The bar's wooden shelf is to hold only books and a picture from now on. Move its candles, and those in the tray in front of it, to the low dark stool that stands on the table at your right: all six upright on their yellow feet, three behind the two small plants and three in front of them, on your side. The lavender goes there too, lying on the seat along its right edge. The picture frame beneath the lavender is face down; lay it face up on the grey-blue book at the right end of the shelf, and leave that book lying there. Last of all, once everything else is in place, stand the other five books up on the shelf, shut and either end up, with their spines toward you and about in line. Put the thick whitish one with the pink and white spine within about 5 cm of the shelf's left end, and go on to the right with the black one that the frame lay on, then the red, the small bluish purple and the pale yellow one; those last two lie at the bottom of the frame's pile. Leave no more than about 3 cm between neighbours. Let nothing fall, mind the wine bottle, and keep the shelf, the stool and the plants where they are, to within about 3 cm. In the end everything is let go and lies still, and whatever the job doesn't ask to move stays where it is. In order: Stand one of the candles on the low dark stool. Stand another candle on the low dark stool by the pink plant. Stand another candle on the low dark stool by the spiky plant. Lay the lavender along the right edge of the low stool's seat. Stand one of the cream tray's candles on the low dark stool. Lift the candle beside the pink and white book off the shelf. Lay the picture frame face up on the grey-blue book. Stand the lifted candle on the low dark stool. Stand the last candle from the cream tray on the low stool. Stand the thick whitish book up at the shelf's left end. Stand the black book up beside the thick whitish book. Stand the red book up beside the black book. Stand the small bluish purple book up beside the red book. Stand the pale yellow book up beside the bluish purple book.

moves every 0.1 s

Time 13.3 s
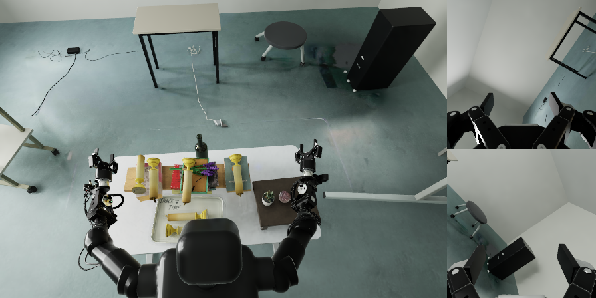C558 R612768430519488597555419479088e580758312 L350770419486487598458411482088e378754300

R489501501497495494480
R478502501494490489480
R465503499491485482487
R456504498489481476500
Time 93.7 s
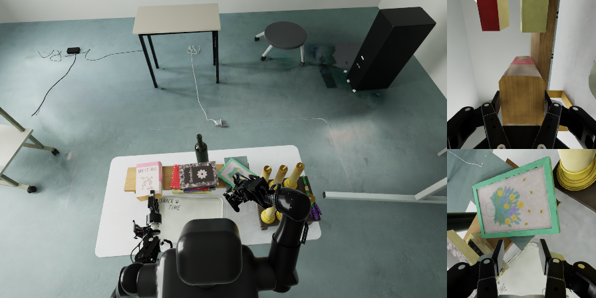C558 R519790377483585551555551433046e552686314 L409809376490497599502400497065e401787256

R468519547507496522493 L499500500500500500493
R467517543507497521493 L499500500500500500493
R468514531505497516493 L499500500500500500493
R471512520503499511493e487522516 L500500500500500500493
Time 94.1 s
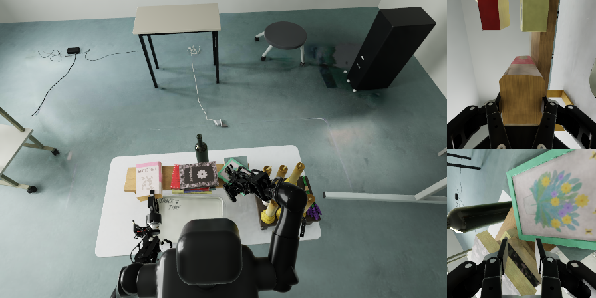C558 R505795393460572557541570441036e555699323 L409809376490497599502400497058e401786256

R476507510502499506493e484511509 L500500500500500500493
R483505503501499503493 L500500500500500500495
R491503501500499502493 L500500500500500500495
R497502500499500500493 L500500500500500500507
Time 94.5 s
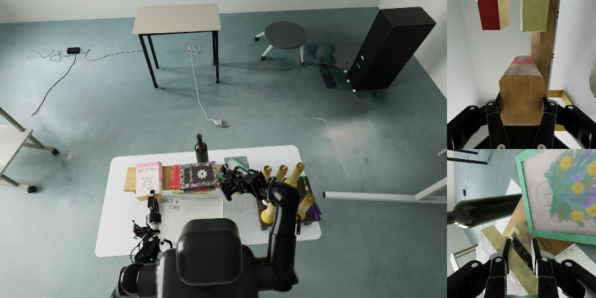C558 R499797395456569557538572442027e551702325 L409809376490497599502400497058e401786256

R500501500500500500493
R499500500500500500493
R499500499500500500493
R500501499500500500493
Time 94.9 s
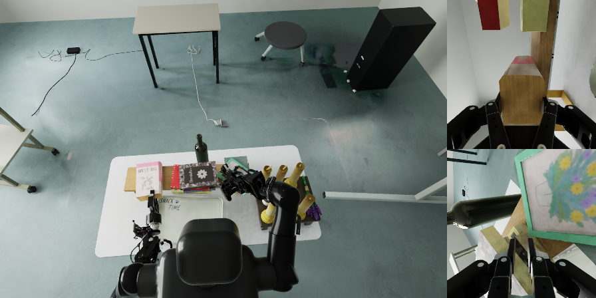C558 R499797395456569557538572442017e551702325 L409809376490497599502400497058e401786256

R499500500500500500493
R500500500500500500494
R500500500500500500495
R500500500500500500495
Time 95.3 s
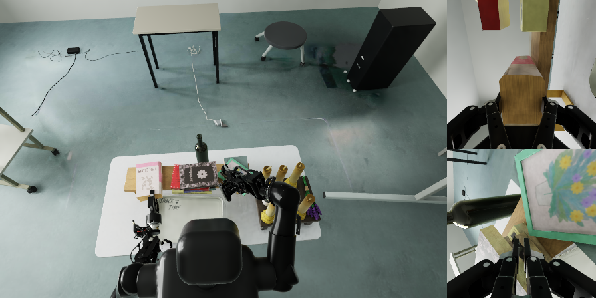C558 R499797395456569557538572442007e551702325 L409809376490497599502400497058e401786256

R500500500500500500495
R500500500500500500495
hold
hold
hold
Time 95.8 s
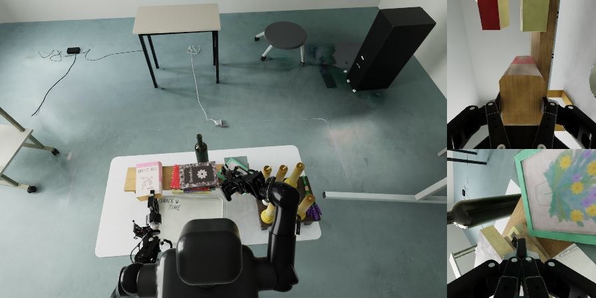C558 R499797395456569557538572442000e551702325 L409809376490497599502400497058e400786256

R500500500500500500507 L490497498498500500500
L479494495496500500500
L472493495497500501500
L472493496498500502500
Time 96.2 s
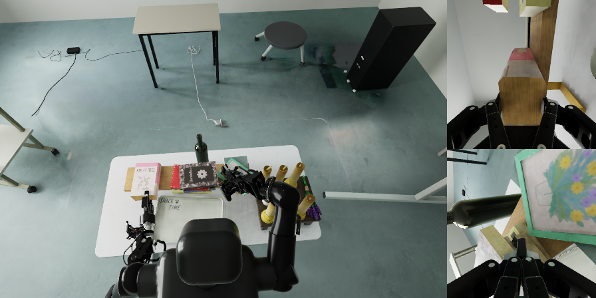C558 R499797395456569557538572442000e551702325 L401808375490502599502400503058e395783253

L470495498
L470496500
L470497502501500502500
L470497504
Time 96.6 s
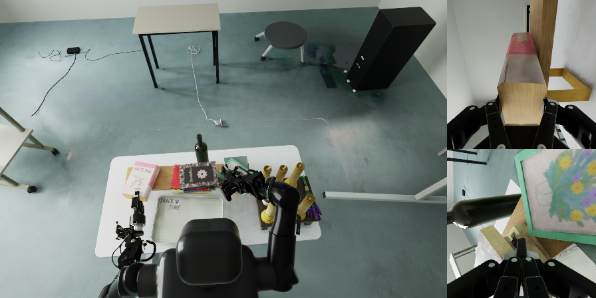C558 R499797395456569557538572442000e551702325 L389808374490503599503400503058e390780253

L471497507
L472496509502500502500
L479496508
L485496506
